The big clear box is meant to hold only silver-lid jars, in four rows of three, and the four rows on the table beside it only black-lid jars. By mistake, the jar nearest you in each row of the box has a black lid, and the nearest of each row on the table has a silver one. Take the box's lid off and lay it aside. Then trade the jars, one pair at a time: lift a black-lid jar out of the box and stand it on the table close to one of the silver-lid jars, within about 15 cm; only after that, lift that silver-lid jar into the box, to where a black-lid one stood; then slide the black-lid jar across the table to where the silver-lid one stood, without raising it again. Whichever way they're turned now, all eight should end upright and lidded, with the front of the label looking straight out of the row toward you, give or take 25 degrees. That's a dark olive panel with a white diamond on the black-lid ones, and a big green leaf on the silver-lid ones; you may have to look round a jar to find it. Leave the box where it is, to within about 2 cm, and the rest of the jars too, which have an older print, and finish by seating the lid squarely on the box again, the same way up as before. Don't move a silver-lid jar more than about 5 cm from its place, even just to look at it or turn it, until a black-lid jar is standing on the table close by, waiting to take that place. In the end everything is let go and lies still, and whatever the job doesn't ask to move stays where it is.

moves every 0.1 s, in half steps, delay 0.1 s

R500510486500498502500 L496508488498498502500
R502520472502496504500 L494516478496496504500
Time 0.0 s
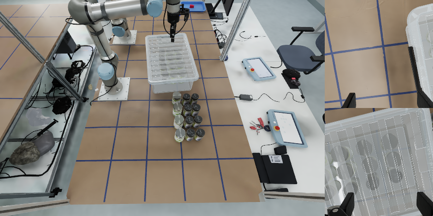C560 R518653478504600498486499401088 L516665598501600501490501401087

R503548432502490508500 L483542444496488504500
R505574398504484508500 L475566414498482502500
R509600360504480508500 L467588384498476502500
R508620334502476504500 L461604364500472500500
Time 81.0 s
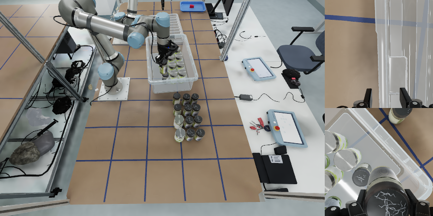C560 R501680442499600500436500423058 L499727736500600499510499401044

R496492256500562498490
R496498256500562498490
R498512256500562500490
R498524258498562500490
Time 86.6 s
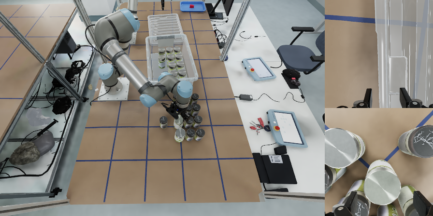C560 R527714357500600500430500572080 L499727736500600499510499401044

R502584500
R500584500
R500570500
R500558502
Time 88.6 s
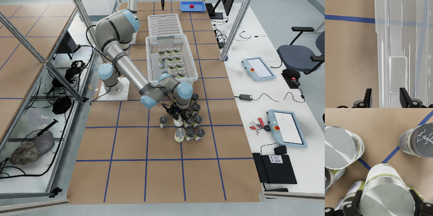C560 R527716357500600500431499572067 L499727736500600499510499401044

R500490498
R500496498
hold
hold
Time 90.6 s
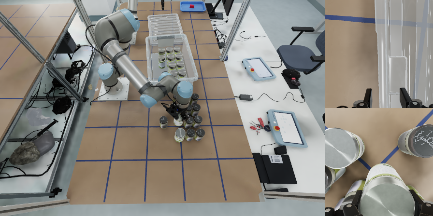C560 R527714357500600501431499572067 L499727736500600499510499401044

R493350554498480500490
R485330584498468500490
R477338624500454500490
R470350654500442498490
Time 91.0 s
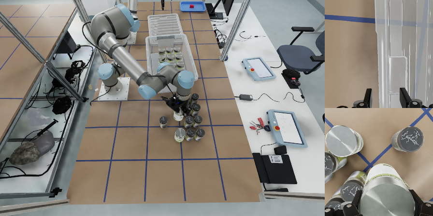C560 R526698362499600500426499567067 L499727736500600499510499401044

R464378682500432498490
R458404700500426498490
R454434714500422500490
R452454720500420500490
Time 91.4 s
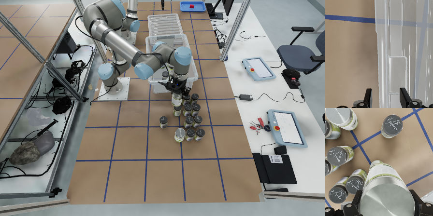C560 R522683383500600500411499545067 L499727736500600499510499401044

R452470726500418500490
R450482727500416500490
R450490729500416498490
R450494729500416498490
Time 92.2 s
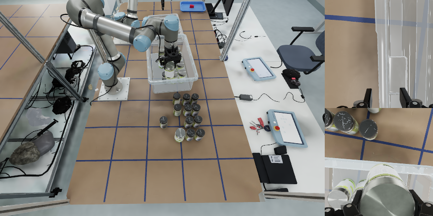C560 R511679438499600500403500477067 L499727736500600499510499401044

R452548720500418500490
R454566714500420500490
R456598696500428498490
R460626678500434498490
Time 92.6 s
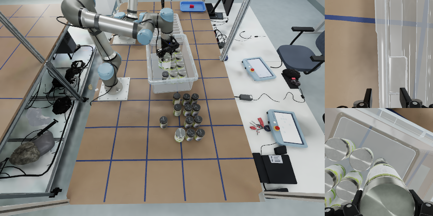C560 R506684464499600500416500446067 L499727736500600499510499401044

R467660642500448498490
R475684612500458500490
R483684574500472500490
R488678544500484500490
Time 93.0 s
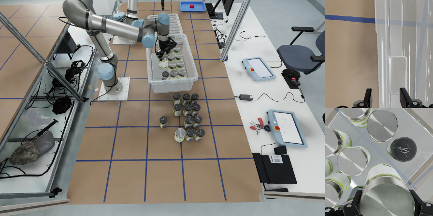C560 R502702483500600500431500427067 L499727736500600499510499401044

R492648524500492500490
R494620512
R496588506
R498566502
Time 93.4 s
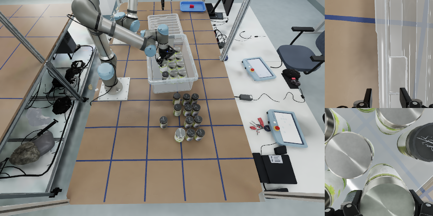C560 R501721487499600500435500424067 L499727736500600499510499401044

R500542502
R500524500
R500512500
R500506500
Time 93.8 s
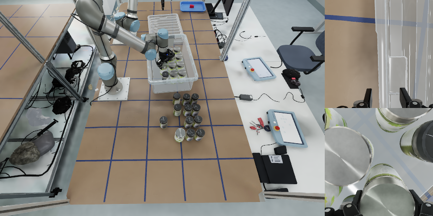C560 R501727487499600500435500424067 L499727736500600499510499401044

hold
hold
R500502500500500500514
R500502500500500500514
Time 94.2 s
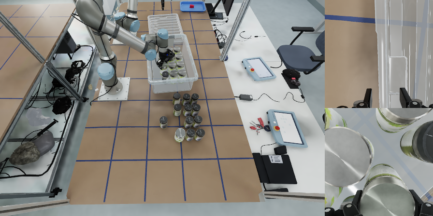C560 R501727487500600500435500424067 L499727736500600499510499401044

R500500502500500500514
R500500502500500500514
R500482502500500500509
R500466502
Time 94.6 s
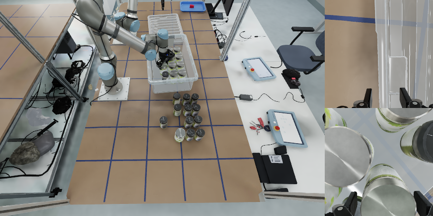C560 R501727487500600500435500424081 L499727736500600499510499401044

R500420492500498500500
R502376484
R497350442500490498466
R493336404500484498466
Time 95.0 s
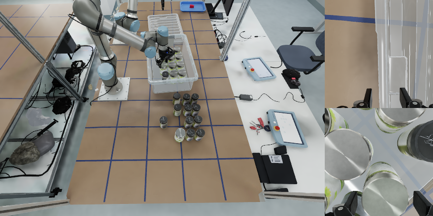C560 R500720486499600500436499424081 L499727736500600499510499401044

R487356356500476498466
R480380320500472498490
R478416294500468498481
R476444278500466498495
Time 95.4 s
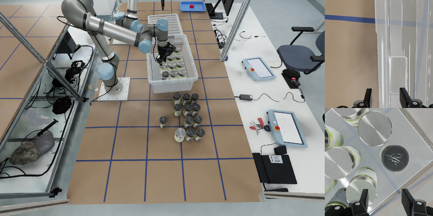C560 R499703471499600500442499418049 L499727736500600499510499401044

R474466270500464500500
R472482266500464500500
R472490264500462500500
R472494262500462500500
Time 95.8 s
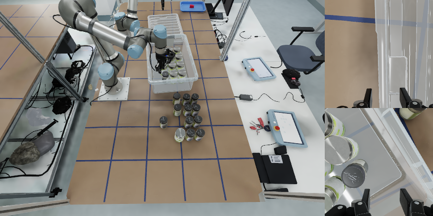C560 R497698443500600500455500411047 L499727736500600499510499401044

R470498262500462500500
R470500262500462500500
R472502260498462490500
R474506260496464480500
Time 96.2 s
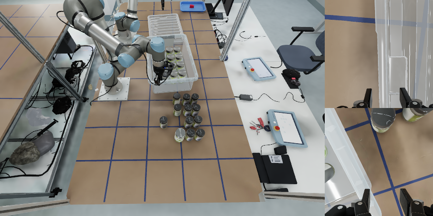C560 R493698415499600500470500405047 L499727736500600499510499401044

R476514260494464470500
R476524260494464464500
R476542268494464462500
R478558276494466462500
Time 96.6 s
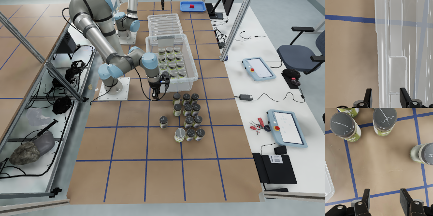C560 R491699386510599499485501401047 L499727736500600499510499401044

R480576312496472460500
R485588348496476460500
R489582396498484460500
R493572436498490460500
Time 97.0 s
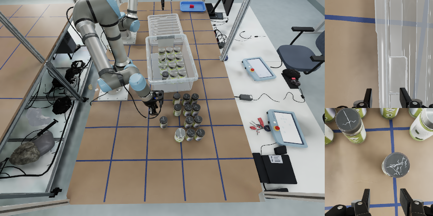C560 R489708362526597500498501400047 L499727736500600499510499401044

R498548464498494470500
R498530482498498480500
R500514492500498488500
R500506496500500494500
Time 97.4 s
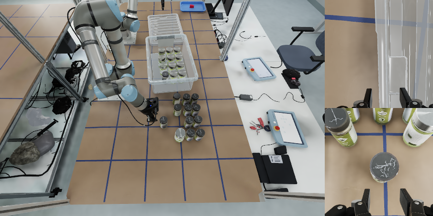C560 R488715356539592500501500400047 L499727736500600499510499401044

hold
hold
hold
hold
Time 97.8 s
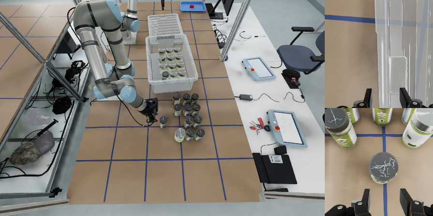C560 R488715356541591501501500400047 L499727736500600499510499401044

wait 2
R500516500
R500532500
R500576500
R500614500
R510630502
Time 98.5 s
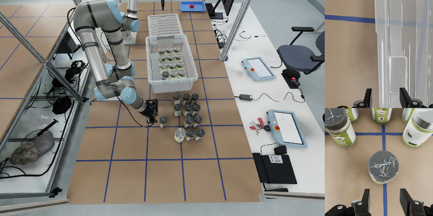C560 R488719356541591500501500400047 L499727736500600499510499401044

R520636502
R538604504
R552572503
R574542503
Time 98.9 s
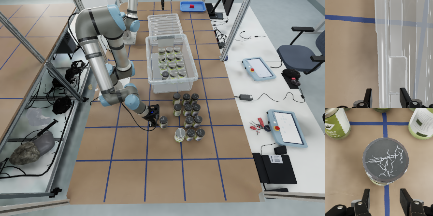C560 R490734356541591500501500400047 L499727736500600499510499401044

R592520501
R608508499
R620504501
R626502501
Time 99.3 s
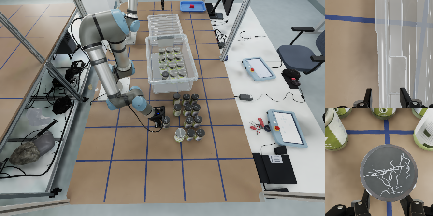C560 R500738356541591501501500400047 L499727736500600499510499401044

R628500501
R608500501
R590498501
R560498501
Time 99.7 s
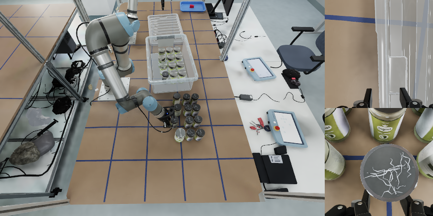C560 R515738356541591501501500400047 L499727736500600499510499401044

R538498500
R520500500
R510500500
R506500500
